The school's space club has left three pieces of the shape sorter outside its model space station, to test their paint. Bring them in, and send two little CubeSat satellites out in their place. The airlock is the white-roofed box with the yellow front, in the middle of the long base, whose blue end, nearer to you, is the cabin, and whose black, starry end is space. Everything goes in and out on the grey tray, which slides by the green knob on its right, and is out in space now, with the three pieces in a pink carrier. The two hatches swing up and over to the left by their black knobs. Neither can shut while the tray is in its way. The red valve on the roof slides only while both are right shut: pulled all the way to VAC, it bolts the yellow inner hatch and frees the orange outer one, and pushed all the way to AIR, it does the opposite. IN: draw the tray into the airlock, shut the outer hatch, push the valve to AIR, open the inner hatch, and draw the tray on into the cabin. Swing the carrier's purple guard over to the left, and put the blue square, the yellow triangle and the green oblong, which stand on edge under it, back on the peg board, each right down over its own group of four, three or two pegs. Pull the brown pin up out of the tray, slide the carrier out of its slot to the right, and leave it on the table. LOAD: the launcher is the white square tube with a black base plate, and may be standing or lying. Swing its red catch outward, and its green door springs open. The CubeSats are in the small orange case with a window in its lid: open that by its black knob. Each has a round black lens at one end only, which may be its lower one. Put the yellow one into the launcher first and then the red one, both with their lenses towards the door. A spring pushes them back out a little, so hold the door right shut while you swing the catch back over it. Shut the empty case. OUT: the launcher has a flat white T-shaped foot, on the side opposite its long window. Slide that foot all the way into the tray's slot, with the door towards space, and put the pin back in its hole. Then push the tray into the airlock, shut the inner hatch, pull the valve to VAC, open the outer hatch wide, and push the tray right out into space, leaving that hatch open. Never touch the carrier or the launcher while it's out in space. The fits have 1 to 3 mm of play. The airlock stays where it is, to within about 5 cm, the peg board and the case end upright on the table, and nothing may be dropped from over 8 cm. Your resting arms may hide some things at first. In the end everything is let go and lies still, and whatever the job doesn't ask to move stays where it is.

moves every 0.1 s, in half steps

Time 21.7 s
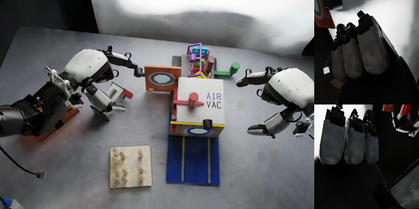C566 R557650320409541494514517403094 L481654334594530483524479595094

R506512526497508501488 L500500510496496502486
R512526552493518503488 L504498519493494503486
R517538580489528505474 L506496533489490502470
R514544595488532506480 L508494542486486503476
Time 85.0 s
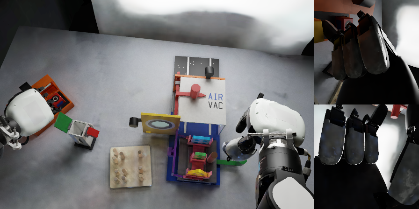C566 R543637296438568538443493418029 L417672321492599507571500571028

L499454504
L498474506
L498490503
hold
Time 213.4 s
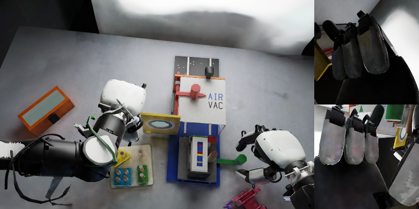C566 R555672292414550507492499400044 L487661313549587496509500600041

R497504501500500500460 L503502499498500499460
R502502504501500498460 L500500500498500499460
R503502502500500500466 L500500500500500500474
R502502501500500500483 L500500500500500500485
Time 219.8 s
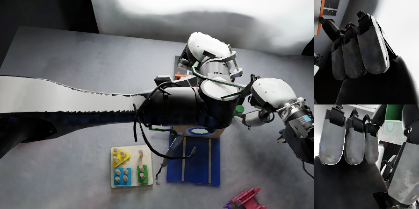C566 R558672326414550507492500400021 L527643331534594497509500600041

L500506507
hold
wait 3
L493522503
L488542504
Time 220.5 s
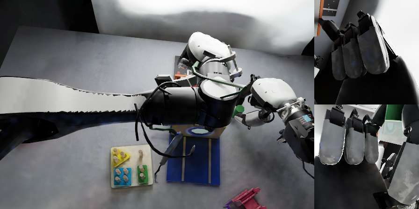C566 R558672326414550507492500400021 L527646331534594497510500600042

L489538502
L489530502
L491526506
L494518505
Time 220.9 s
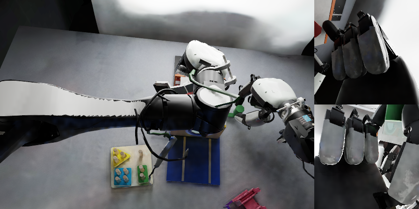C566 R558672326414550507492500400021 L526652331534594497510500599042

L491512503
L495502504500498500460
L497498505500498500460
L498498503500498500469
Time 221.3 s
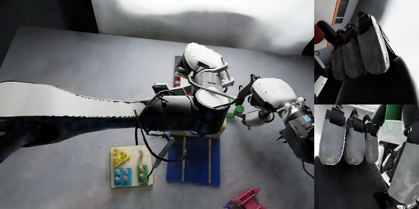C566 R558672326414550507492500400021 L525653331533594496510501599020

L498498503500498500483
L498498503500498500483
L498498503500498500483
L497498493
L497498483
L496498478
L495498479
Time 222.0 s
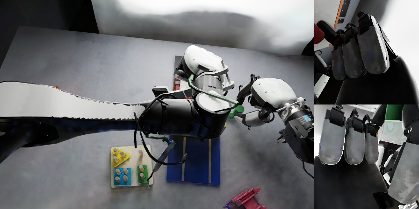C566 R558672326414550507492500400021 L525653329533594496510501600020

L495498482
L496498485
L496498485
L496498485
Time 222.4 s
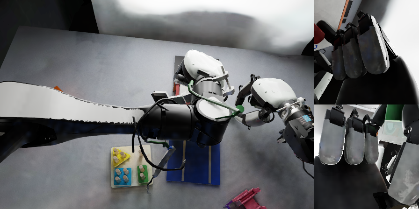C566 R558672326414550507492500400021 L525653326533594496510501600020

L496498488
L496498492
L496498495
L496498495
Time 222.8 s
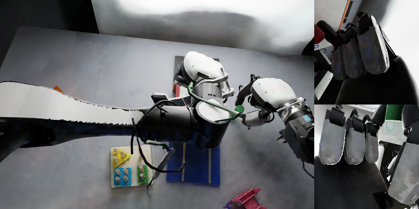C566 R558672326414550507492500400021 L525653325534594496509500600020

L496498495
L496498495
L496498495
L498498496
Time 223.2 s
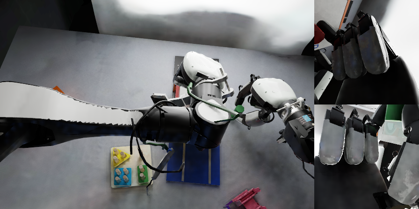C566 R558672326414550507492500400021 L525653325534594497509500600020

L498498496
L498498496
L499498497
hold
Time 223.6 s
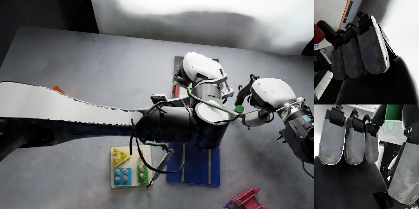C566 R558672326414550507492500400021 L525653325534594497509500600020

hold
L498498499502500501527
L498498499502500501527
L500498500502500501521
L509504504499504497513
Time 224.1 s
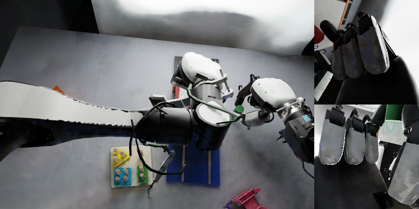C566 R558672326414550507492500400021 L524652324533594497508500600034

L510488502499502497508
L508470503501502498506
L515450510501502498505
L523442516501500496505
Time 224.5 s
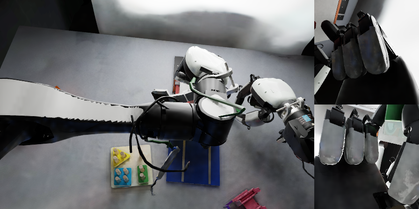C566 R558672326414550507492500400021 L525648325533594496509501600037

L534458546499500487505
L545478572498500482500
L541502589499498480500
L534518592499498480500
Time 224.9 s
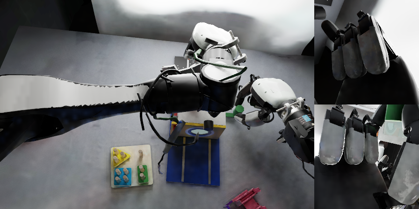C566 R558672326414550507492500400021 L532642336542591496509501600038

L524524570500500486500
L516526547501500491500
L508516523
L507510505
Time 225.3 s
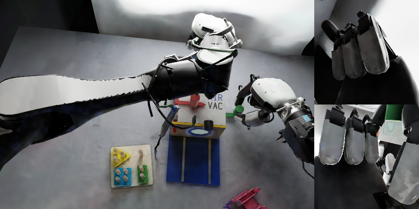C566 R558672326414550507492500400021 L535646346549587496508500600038

L504504501
L503504499
L503504499
hold
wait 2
